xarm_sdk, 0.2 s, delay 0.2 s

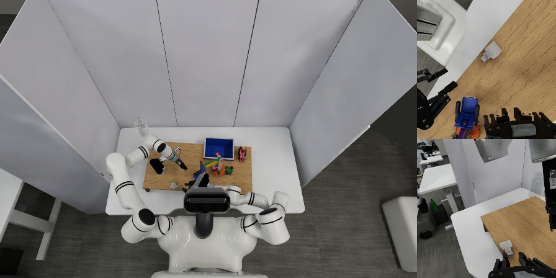R 262 108 202, 30 72 -63, 89 -45 -9, 25. L 393 131 208, 10 -28 -95, 78 62 -11, 18. Camera -162 13 1510, 48 -2 -87, -1 -100 2
right.set_servo_cartesian([262.2, 107.9, 201.9, -172.1, -50.5, 57.3])
right.set_gripper_position(350)
left.set_servo_cartesian([393.4, 131.0, 208.3, -173.7, 16.3, 130.3])
left.set_gripper_position(246)

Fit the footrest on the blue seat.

right.set_servo_cartesian([274.5, 159.9, 187.0, -179.0, -48.0, 73.4])
right.set_gripper_position(363)
left.set_servo_cartesian([393.4, 131.4, 205.2, -173.1, 15.9, 130.6])
